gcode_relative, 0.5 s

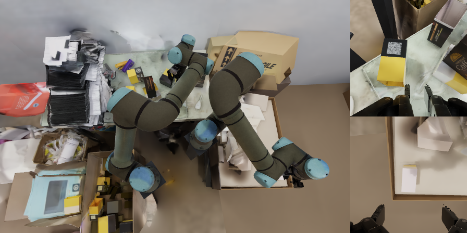R -439 -431 185, -16 -21 -97, 80 -60 0, 88. L 361 -259 158, -14 43 -89, 94 34 2, 25. Camera -110 84 1186, 27 -20 -94, -60 -80 0

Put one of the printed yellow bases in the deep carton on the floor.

T1 G91 G1 X0.0 Y0.0 Z0.0 A0.0 B0.0 C0.0 S87.5
T2 G91 G1 X-13.6 Y-12.2 Z-15.3 A1.4 B1.1 C-1.9 S25.1
